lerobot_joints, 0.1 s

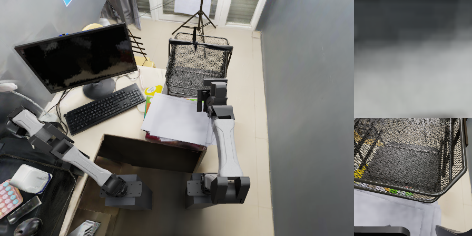R joints -1 72 72 -42 -1 -1, 334 -213 217, 73 0 -68, 0 -100 0, 74. L joints 55 142 126 -75 1 -26, 268 556 16, 1 -3 -100, 99 -15 1, 56. Camera -121 -48 984, 46 -2 -89, -2 -100 1
{"right_j1.pos": -0.8, "right_j2.pos": 72.3, "right_j3.pos": 71.8, "right_j4.pos": -42.3, "right_j5.pos": -0.5, "right_j6.pos": -0.5, "right_grip.pos": 100, "left_j1.pos": 55.3, "left_j2.pos": 142.2, "left_j3.pos": 126.2, "left_j4.pos": -75.1, "left_j5.pos": 1.4, "left_j6.pos": -26.2, "left_grip.pos": 76}

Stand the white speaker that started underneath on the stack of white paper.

{"right_j1.pos": -0.8, "right_j2.pos": 72.3, "right_j3.pos": 71.8, "right_j4.pos": -42.3, "right_j5.pos": -0.5, "right_j6.pos": -0.5, "right_grip.pos": 100, "left_j1.pos": 53.5, "left_j2.pos": 135.3, "left_j3.pos": 124.0, "left_j4.pos": -76.1, "left_j5.pos": -1.9, "left_j6.pos": -27.7, "left_grip.pos": 21}
